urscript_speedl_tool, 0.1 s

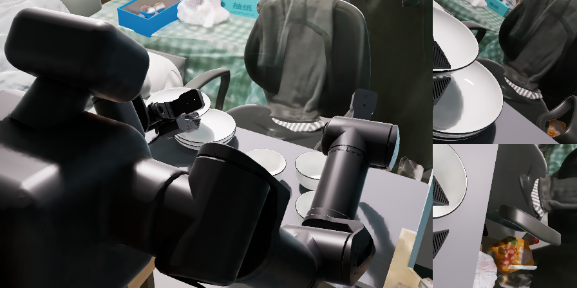R 310 789 1043, 6 69 72, 97 12 -20, 27. L -60 776 1206, 35 49 80, 35 72 -60, 9. Camera 883, 0 58 81, 100 0 0

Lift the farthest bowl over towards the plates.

speedl(in_tool([-0.036, -0.028, 0.066, 0.03, -0.02, 0.03]), a=5) # right
rq_move(194) # right
speedl(in_tool([0.136, 0.094, 0.046, -0.08, 0.03, -0.05]), a=5) # left
rq_move(255) # left
